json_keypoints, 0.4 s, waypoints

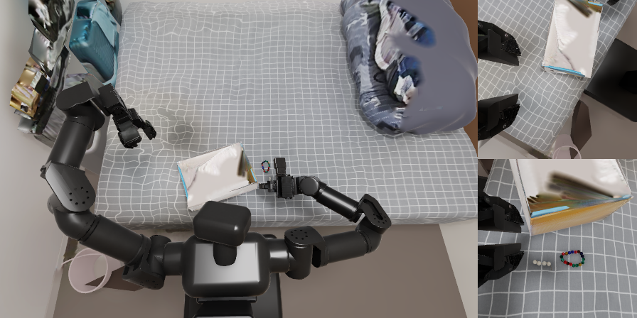R 331 -183 135, 28 25 -93, 10 -97 -24, 18. L 425 325 484, -10 -3 -99, -49 87 2, 50. Camera 7 -39 1360, 36 -1 -93, -2 -100 0
{"right": {"points": [297.8, -213.5, 246.0, 329.2, -164.5, 139.3, 332.9, -201.3, 130.3]}, "left": {"points": [436.6, 328.5, 603.7, 408.2, 355.0, 484.9, 442.1, 294.4, 483.6]}}

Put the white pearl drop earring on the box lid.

{"right": {"points": [328.4, -228.1, 229.7, 357.6, -193.3, 117.0, 362.0, -231.0, 113.0]}, "left": {"points": [436.5, 328.4, 603.6, 408.0, 355.5, 484.9, 442.3, 294.0, 483.5]}}
